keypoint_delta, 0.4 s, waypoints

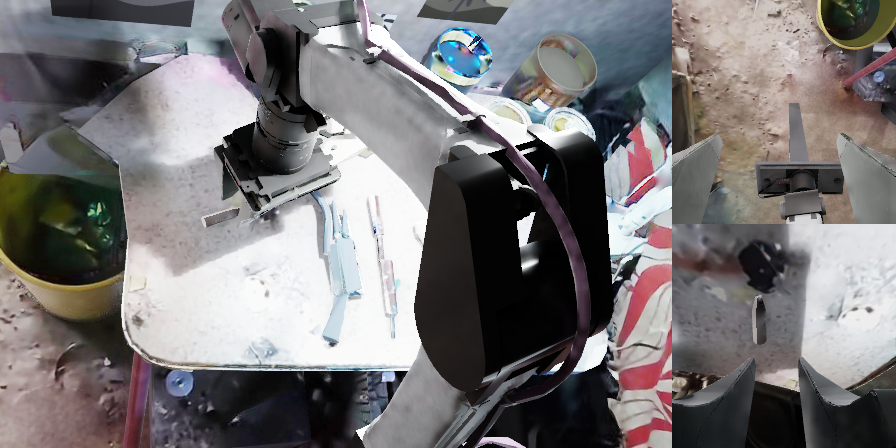R 86 647 312, 9 100 0, 51 -5 -86, 32. L -299 396 244, -6 89 46, 99 1 12, 87. Camera 711, 26 88 41, 96 -28 0

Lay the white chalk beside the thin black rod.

R490550504500500509495502496 L500500500500499500500499500
